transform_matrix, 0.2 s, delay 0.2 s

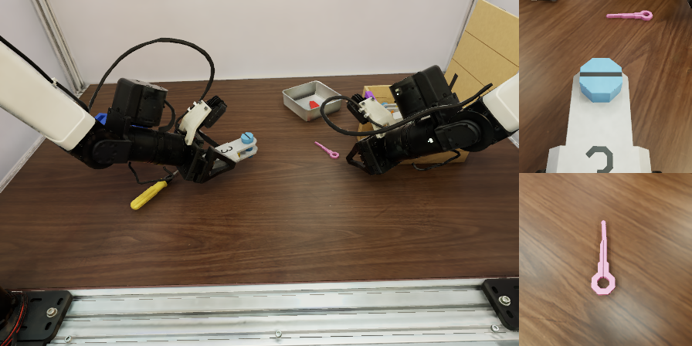R 301 -183 37, 59 42 -69, 58 -81 0, 37. L 288 92 56, 42 -74 -52, -87 -50 2, 55. Camera -215 10 454, 75 1 -66, -1 -100 -3
right matrix: 0.559 0.581 0.592 0.301 0.402 -0.814 0.419 -0.183 0.725 0.004 -0.689 0.037; gripper: 0.037
left matrix: 0.273 -0.866 0.419 0.288 -0.443 -0.500 -0.744 0.092 0.854 0.017 -0.520 0.056; gripper: 0.055

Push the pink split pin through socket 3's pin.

right matrix: 0.521 0.585 0.622 0.343 0.376 -0.811 0.447 -0.149 0.766 0.001 -0.643 0.016; gripper: 0.038
left matrix: 0.273 -0.865 0.421 0.288 -0.443 -0.501 -0.743 0.093 0.854 0.016 -0.520 0.056; gripper: 0.014
